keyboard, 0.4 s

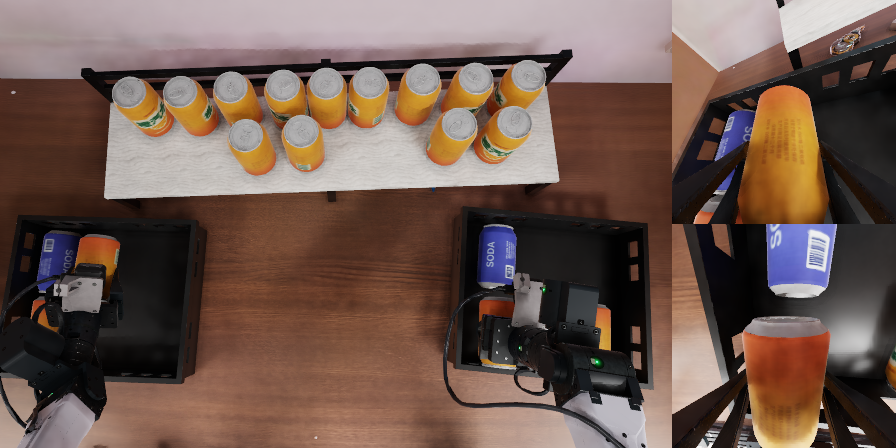R 264 760 -37, -9 99 13, 99 10 -10, 66. L -437 772 62, -16 53 83, 94 35 -4, 66. Camera 849, -1 98 19, 100 1 0

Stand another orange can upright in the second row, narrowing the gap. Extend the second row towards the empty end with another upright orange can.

R> r1 x41 L> a1 r5 w2 i1 x42
